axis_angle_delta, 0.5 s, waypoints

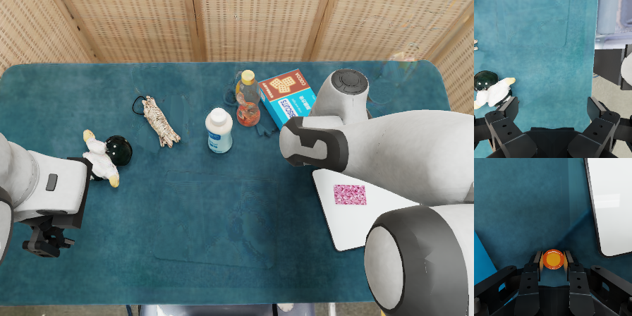R 573 -254 21, 0 -1 -100, -100 3 0, 27. L 329 244 304, -2 0 -100, -100 2 2, 85. Camera 218 -29 867, 36 -2 -93, -1 -100 2

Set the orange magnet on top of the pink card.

right position: -2.4 -1.8 5.5; rotation: 0.50 0.19 0.85 0.5; gripper: 0.0
left position: 0.0 0.0 0.0
